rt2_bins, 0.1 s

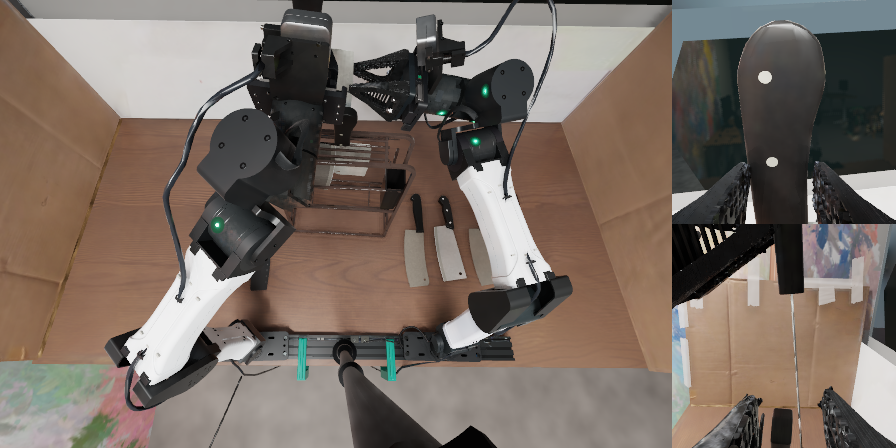R 349 2 569, 4 99 16, 99 -5 10, 27. L 326 68 654, 96 -11 27, -9 -99 -8, 33. Camera -8 39 895, 38 -1 -93, 0 -100 1

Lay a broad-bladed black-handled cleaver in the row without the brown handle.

0 128 132 129 128 128 128 182 128 128 128 128 128 128 255
